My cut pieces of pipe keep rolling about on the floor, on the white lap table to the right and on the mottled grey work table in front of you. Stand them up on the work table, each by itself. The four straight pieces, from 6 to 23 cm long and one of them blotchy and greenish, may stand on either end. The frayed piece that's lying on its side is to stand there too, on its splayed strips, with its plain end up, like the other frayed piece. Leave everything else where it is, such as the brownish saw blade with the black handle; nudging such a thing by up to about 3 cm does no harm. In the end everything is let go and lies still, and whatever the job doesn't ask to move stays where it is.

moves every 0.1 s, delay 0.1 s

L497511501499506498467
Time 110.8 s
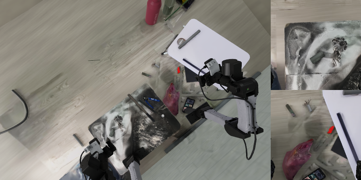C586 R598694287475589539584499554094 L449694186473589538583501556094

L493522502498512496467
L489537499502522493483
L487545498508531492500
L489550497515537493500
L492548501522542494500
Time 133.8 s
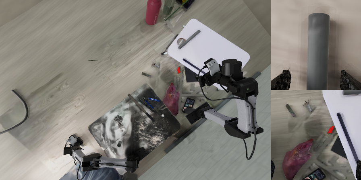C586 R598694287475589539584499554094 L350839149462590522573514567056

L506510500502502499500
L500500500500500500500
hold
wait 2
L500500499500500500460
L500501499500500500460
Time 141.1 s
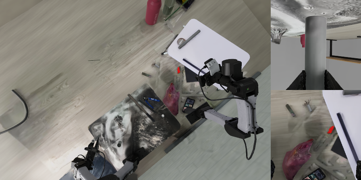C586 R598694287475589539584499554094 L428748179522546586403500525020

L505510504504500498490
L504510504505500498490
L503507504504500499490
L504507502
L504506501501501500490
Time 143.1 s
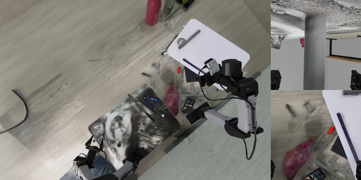C586 R598694287475589539584499554094 L429752180522545587403501524078

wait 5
R494506512501499500469 L498491491
R488512523501498501469 L495482482
R477530538502495502484 L493482462498500499500
R467546548503493502500 L493488443497499498500
R460560545504490503500 L501478456498501496500
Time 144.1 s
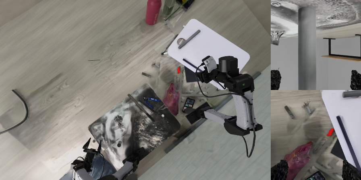C586 R595702294475589537583500555063 L423747171518546587402497521078

R457563541507489504500 L510463478499503495500
R457563536509489505500 L514456502501506496500
R456562536510489506500 L515457511502506497500
R456563535511489506500 L513467509502504498500
R457566533512489506500 L511475505501503499500
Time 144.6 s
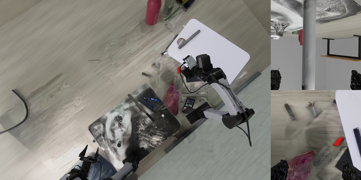C586 R582733304471589534576500565063 L424739167521546586403501524078

R458567528512489507500 L508481502
R457566526513489507500 L506484501
R458566523514489508500 L505484501
R459566521515489509500 L505485501
R463566518516489510500 L504485501
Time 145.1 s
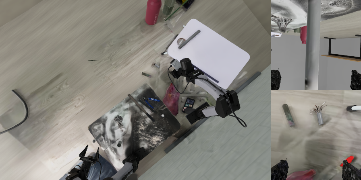C586 R571765308465587535569498573063 L424738167522545586403502524078

R465566517517489510500 L504485501
R466565515517489511500 L505485501
R465564514518489512500 L505485501
R467563512518490512500 L505485501
R468562511519490512500 L505485501
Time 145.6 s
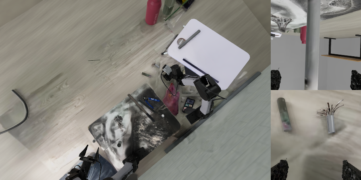C586 R563800309457581539561495579063 L424738167522545586403502524078

R475557521521489514500 L505485501
R479550535524488517500 L505485501
R488528553526488519500 L504487501
R498509565526489518500 L503491501
R496497558522491515500 L502496501
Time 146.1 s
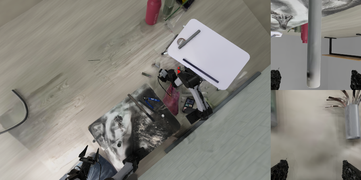C586 R561828318444568547555489583063 L425734167522545586403500525078

R489496543517491511500
R486500516510492506500
R487503497505492503500
R492503492502494502500
R493502493502495501500
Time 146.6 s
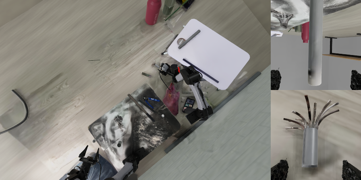C586 R561827331437557553553482583063 L426734167523545586403501525078

R494502494502496501500
R494502494502496501500
R494502494502496501500
R494502494502496501500
R494502494502497502500
R494502494502497502500
R494502494502497502500
R494502494502497501500
R495503494502497501500
R496503495501497501500
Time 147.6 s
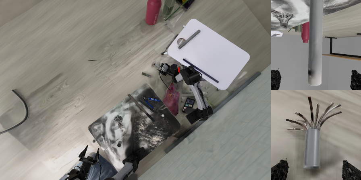C586 R560827331436556553552482583063 L426734167523545586403501525078

R497502496501497501500
R497501497501497501500
R497501497
R497501497
R498501498
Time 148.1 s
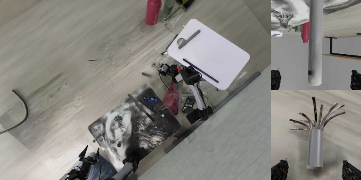C586 R560827330436556552552482584063 L426734167523545586403501525078

R498501498
R498501498
R499502498
R499502499
R499502499
hold
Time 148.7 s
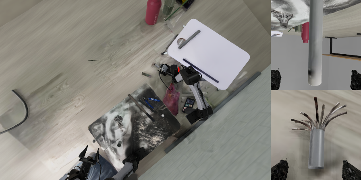C586 R559827330435556551551482584063 L426734167523545586403501525078

hold
hold
hold
hold
hold
R499498501
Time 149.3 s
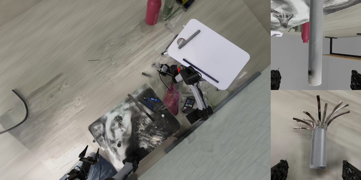C586 R559827330434556551550482585063 L426734167523545586403501525078

hold
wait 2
R498500502500501500500
R496501504500502499500
R495502506499503499500
R495504506498504498500
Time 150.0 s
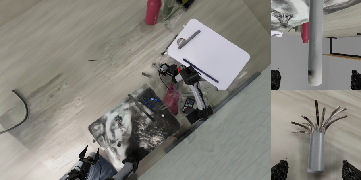C586 R557826331433554552550480584063 L426734167523545586403501525078

R498507504497505497500
R501512503496506496500
R502517502494506496500
R503519501493506496500
R503520500493505496500
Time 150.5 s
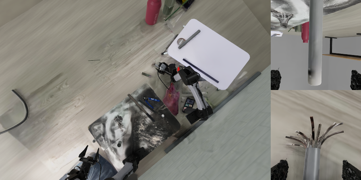C586 R555826334434552554551477583063 L426734167523545586403501525078

R503519499493505496500
R505520497492505496500
R507520494492505496500
R509520492491505496500
R510521491491505495500
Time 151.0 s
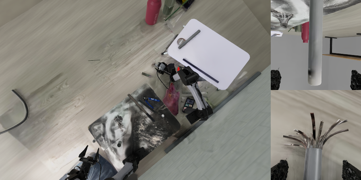C586 R554828334435554553551478584063 L426734167523545586403501525078

R510520490491505495500
R510520490491505495500
R509519490491504495500
R510521489491504495500
R510521488490504495500
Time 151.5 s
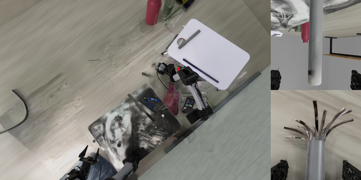C586 R555830333436556553551480583063 L426734167523545586403501525078

R510522487490504495500
R500500500500500500500
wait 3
R500501499500500500495
R500501499500500500495
R500501499499500500494
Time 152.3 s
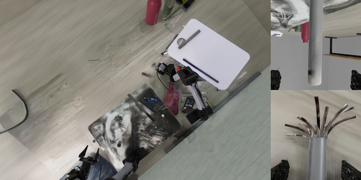C586 R555831333437557553551480583059 L426734167523545586403501525078

R500501499499500500494
R500501499499500500494
R500501499499500500494
R500501500499500500494
R501501500500500500494
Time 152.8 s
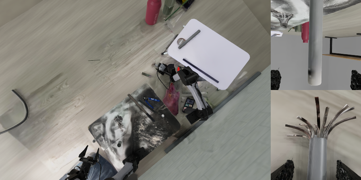C586 R555831333436557552551480584048 L426734167523545586403501525078

R501501500500501500494
R501502499499501500494
R501501500499501500494
R501501500500500499495
R501501499500500499495
